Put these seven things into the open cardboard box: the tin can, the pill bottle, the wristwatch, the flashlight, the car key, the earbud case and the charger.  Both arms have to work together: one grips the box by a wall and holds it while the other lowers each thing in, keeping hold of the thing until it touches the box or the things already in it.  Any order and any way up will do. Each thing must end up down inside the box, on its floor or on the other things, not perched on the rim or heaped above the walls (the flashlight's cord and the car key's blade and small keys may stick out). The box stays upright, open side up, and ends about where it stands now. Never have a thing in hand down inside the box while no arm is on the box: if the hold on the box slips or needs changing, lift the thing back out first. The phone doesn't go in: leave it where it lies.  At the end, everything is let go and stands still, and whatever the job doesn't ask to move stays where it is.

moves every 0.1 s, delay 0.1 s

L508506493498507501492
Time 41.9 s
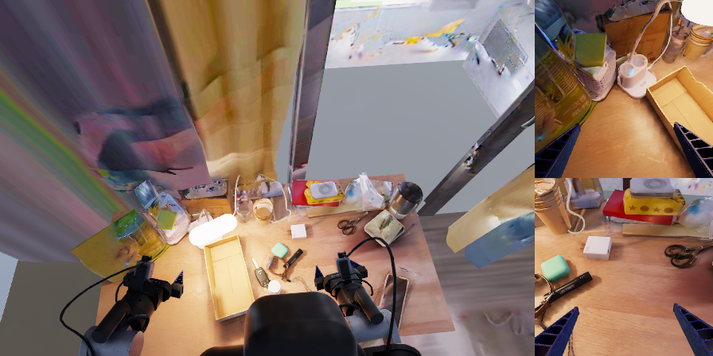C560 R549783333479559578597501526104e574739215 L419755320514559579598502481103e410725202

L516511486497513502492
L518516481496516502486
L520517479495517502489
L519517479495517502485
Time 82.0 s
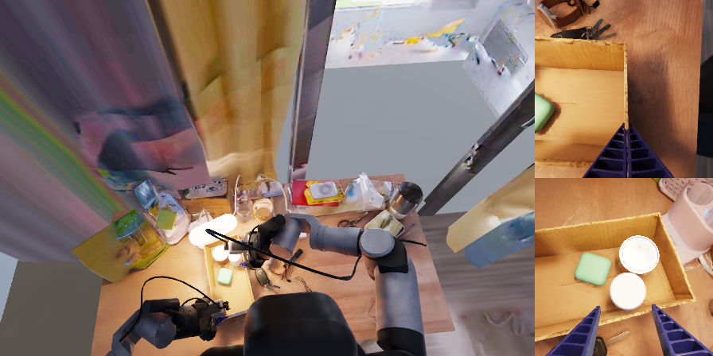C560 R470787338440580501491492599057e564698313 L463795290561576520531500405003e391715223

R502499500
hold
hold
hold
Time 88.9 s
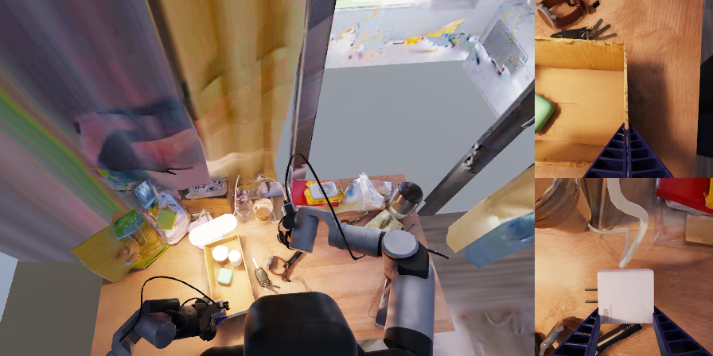C560 R516792358489594532594499534053e575698312 L463795290561576520531500405003e391715223

R484495484500488501500
R479493479500483500500
R483494484500488500500
R482495484500488500500
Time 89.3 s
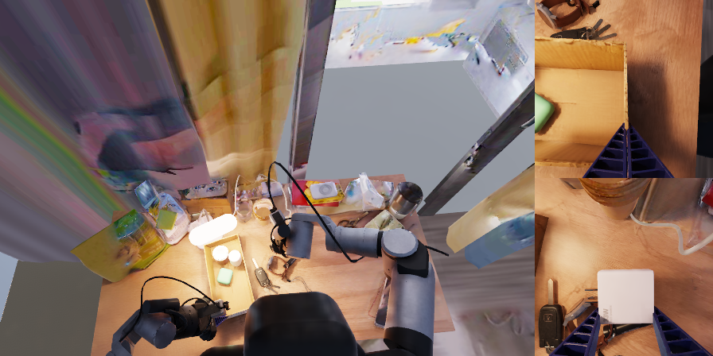C560 R509790351482594529586500551053e575696312 L463795290561576520531500405003e391715223

R478494479500484500500
R482495483500489500500
R483495484500488500500
R479494479500483500500
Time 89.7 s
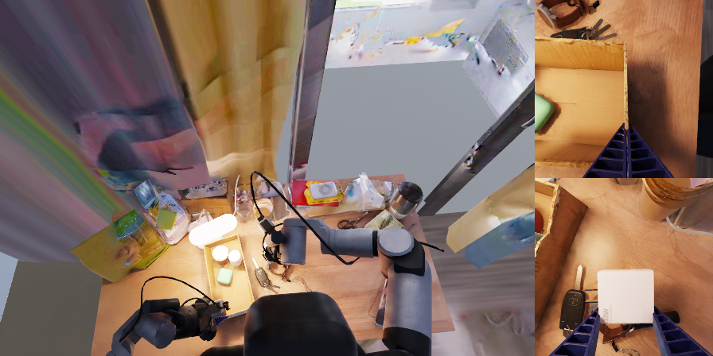C560 R501788344478594526575500566053e572695313 L463795290561576520531500405003e391715223

R482495484500488501500
R483495484500489500500
R478495479500484500500
R483496484500488501500
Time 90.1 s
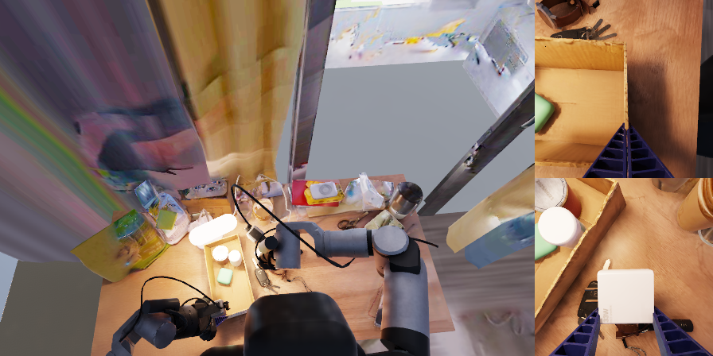C560 R493786337473594521560500580053e569694314 L463795290561576520531500405003e391715223

R485497485500488500500
R479496479500483500500
R483496485500489500500
R485498486500489500500
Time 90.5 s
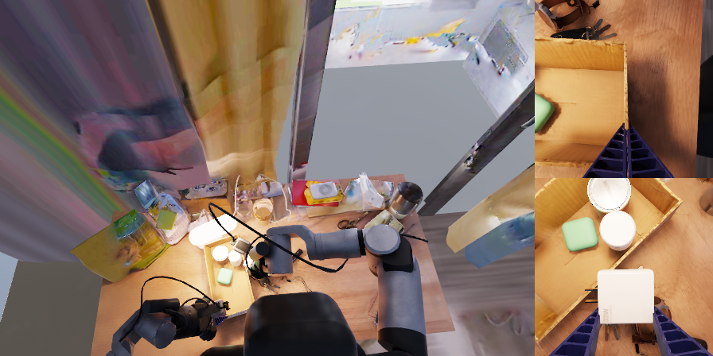C560 R485785330469594515543500590053e564694314 L463795290561576520531500405003e391715223

R479498479500483500500
R474499475500481500500
R476501477501481500500
R480508479500481500500
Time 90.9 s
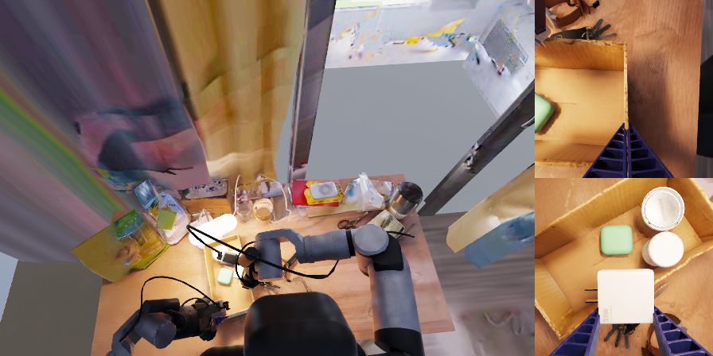C560 R476784322467594507520500598053e558695314 L463795290561576520531500405003e391715223

R483514480500481500500
R488522483500482500500
R491528483499482500500
R495531487499485500500
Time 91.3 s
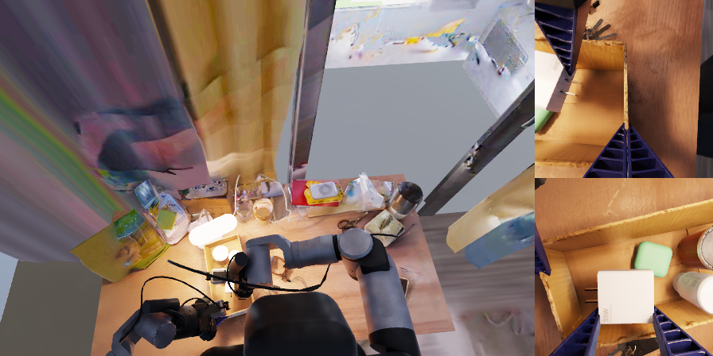C560 R469791314466594497490500599053e551698313 L463795290561576520531500405003e391715223

R496530490500488500500
R499526494500493499500
R500522497
R500516500
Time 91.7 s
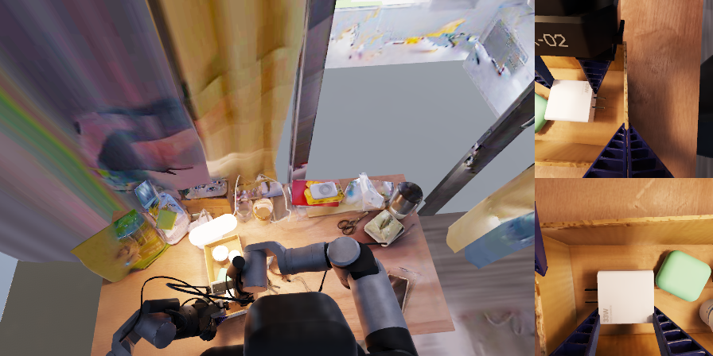C560 R467802310467594492475500597053e546705310 L463795290561576520531500405003e391715223

R500512500
R500508500
R501505500
R501504499500499500514
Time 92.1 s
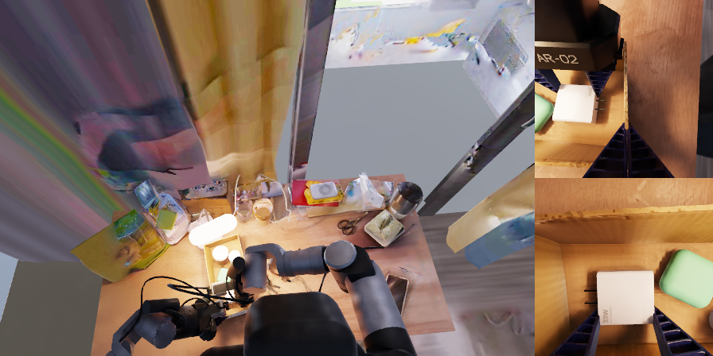C560 R467806310467594492475500597053e545707308 L463795290561576520531500405003e391715223

R501503499500499500510
R500501500500500500505
hold
hold
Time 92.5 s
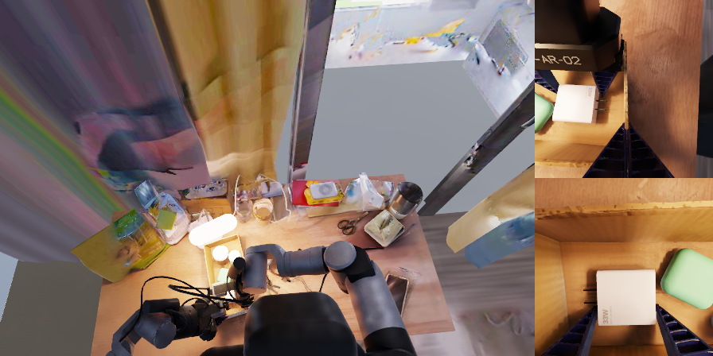C560 R467807310467594491475500597064e545707309 L463795290561576520531500405003e391715223

hold
R501490500500501500500
R501479500500502500500
R502472504500508501500
R503471505499514501500
R503483503499509501500
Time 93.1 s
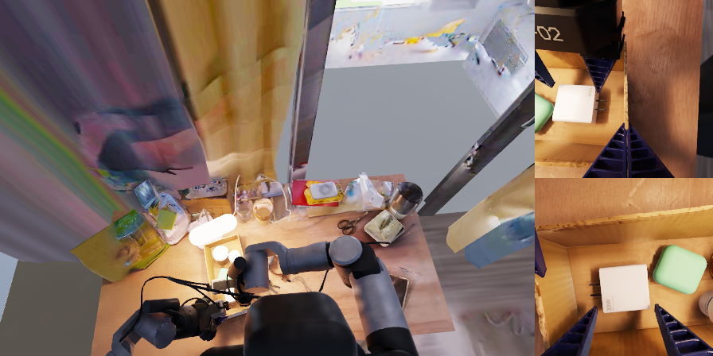C560 R469799311466594494485501599064e548704311 L463795290561576520531500405003e391715223

R500494500
hold
hold
hold
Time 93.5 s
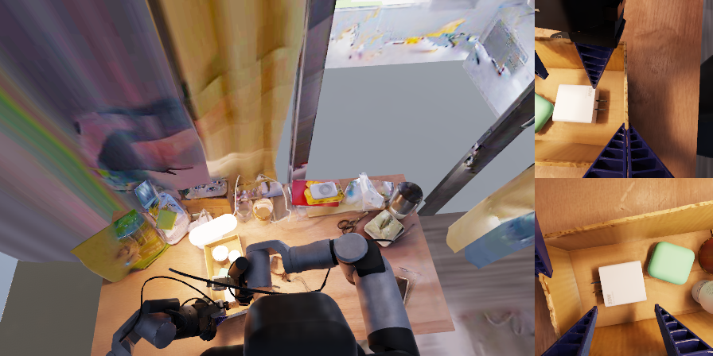C560 R469796311465594495489501599064e550701312 L463795290561576520531500405003e391715223

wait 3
R502491502500506500500
R505483504499512501500
R506478506499514502500
R508478506499516501500
R510482506499517501500
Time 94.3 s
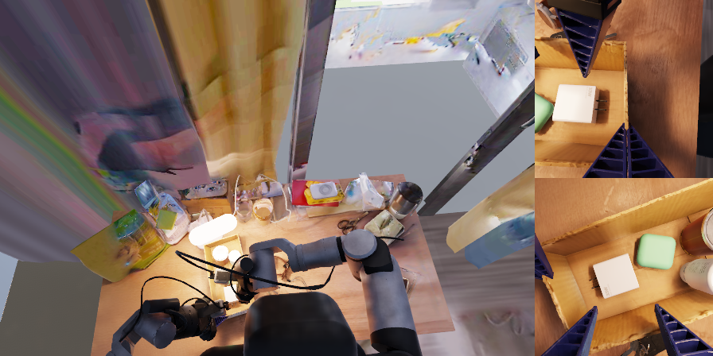C560 R472790313464593500508503600064e555699313 L463795290561576520531500405003e391715223

R512488506499517502500
R517494506499518502500
R518498505499517501500
R519501505499517501493
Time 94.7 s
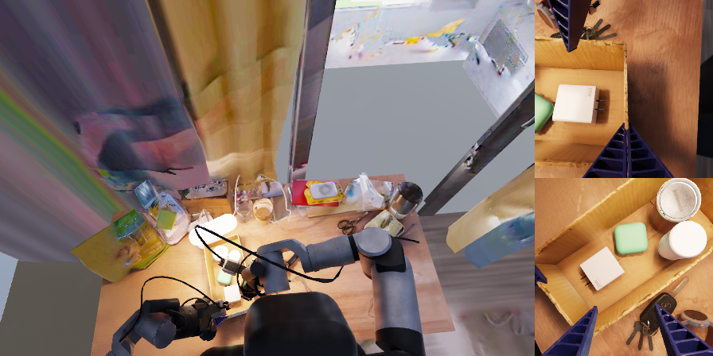C560 R478786316463592509535505594064e562697314 L463795290561576520531500405003e391715223

R519502506499517502493
R520503506499517502491
R519504506499518502494
R516507505499518501491
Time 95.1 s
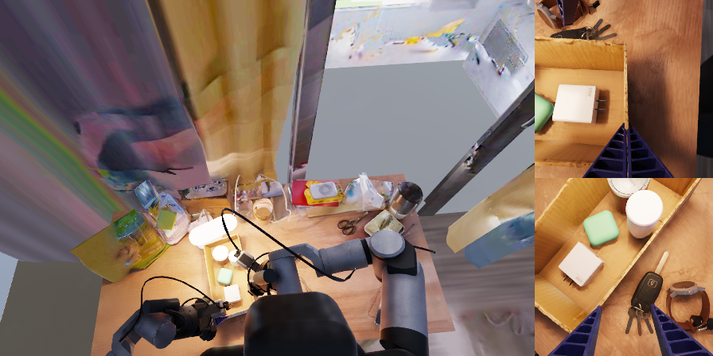C560 R486787319464591518559507581054e570700312 L463795290561576520531500405003e391715223

R514510504499517501494
R509512503500516502494
R505514501500514501500
R502512499499510501500
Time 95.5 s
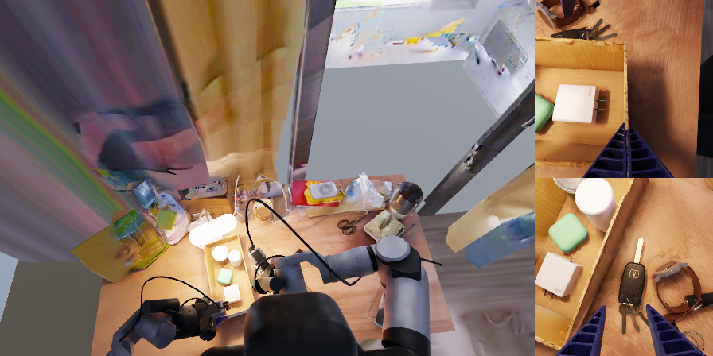C560 R491791321468591527577509563045e574705310 L463795290561576520531500405003e391715223

R500510500500508501500
R500508501500507501500
R499507498500505500500
R500507500500505500500
